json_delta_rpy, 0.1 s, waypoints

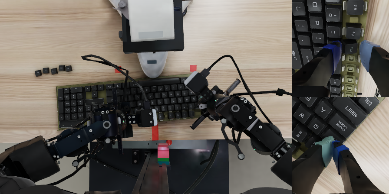R 197 -134 39, 21 18 -96, 70 -71 2, 0. L 145 82 41, 4 -12 -99, -100 -8 -3, 21. Camera 147 -7 853, 7 4 -100, -1 -100 -4

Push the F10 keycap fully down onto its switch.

{"right": {"position": {"x": 2.0, "y": 0.0, "z": 0.0}, "rotation": {"roll": -0.5, "pitch": 1.1, "yaw": -0.1}}, "left": {"position": {"x": 0.0, "y": 0.0, "z": 8.0}, "rotation": {"roll": -0.1, "pitch": 0.1, "yaw": 0.3}, "grip": 0.20}}
